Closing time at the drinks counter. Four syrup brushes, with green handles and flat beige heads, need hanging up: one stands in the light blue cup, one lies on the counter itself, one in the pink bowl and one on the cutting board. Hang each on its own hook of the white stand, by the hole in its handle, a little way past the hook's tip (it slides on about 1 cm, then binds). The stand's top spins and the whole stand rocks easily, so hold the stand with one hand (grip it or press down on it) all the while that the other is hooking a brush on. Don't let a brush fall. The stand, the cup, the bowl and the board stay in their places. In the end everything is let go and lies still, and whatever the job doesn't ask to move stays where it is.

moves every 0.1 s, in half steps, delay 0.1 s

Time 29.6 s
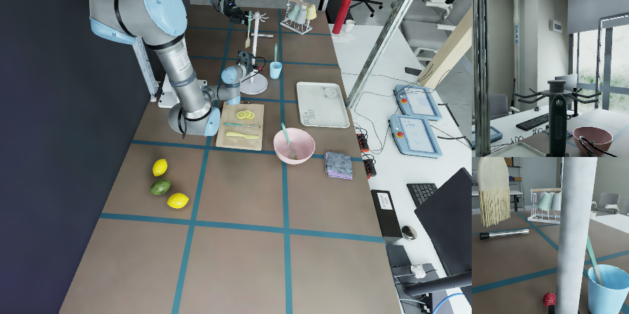C555 R529720576547536581586500449019 L519663582561507421421500439013

L505502495
L504502497
hold
hold
hold
L500502500498500500518
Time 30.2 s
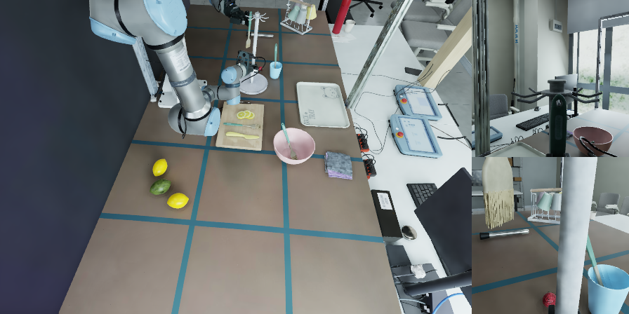C555 R529720576547536581586500449019 L519663581561507421421500439013

L500502500498500500518
L500502500498500500518
L500500500500500500518
L500502502502500500509
hold
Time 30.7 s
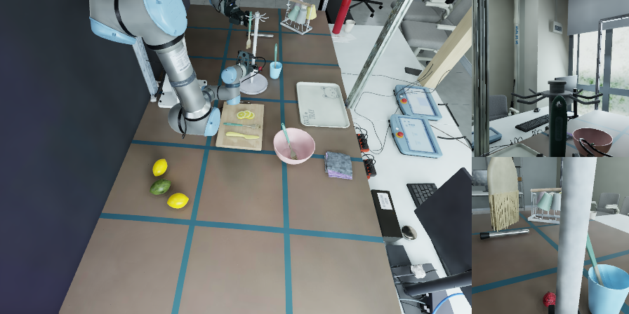C555 R528720576547536581586500449019 L520663581561506421421500439031

hold
hold
hold
hold
hold
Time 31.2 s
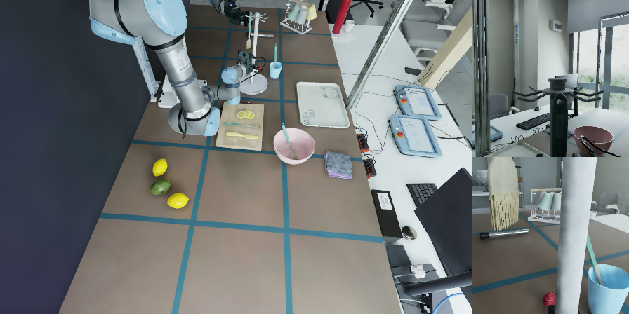C555 R528720576547536581586500449019 L520663581561507421421501439031

hold
L478474527
L454452557
L451432594502516502500
L455420620505532503500
L485412632507546505500
